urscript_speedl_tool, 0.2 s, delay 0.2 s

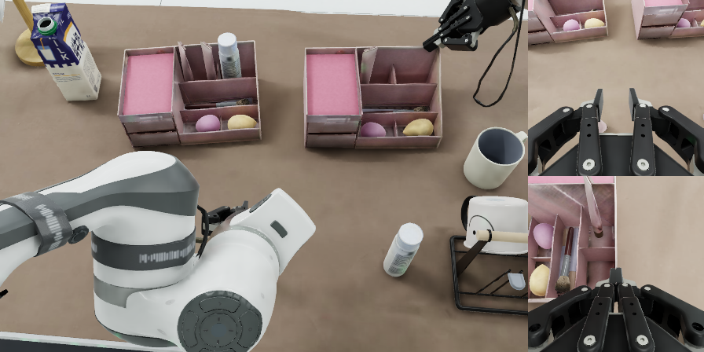R 294 745 721, -64 77 2, 3 0 100, 3. L -36 689 343, 6 73 69, 100 1 -9, 35. Camera 863, -3 86 50, 100 4 0

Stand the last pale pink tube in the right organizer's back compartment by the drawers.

speedl(in_tool([0.000, 0.000, 0.000, 0.00, 0.00, 0.00]), a=5) # right
rq_move(255) # right
speedl(in_tool([-0.020, -0.014, -0.015, 0.04, 0.02, -0.06]), a=5) # left
rq_move(155) # left
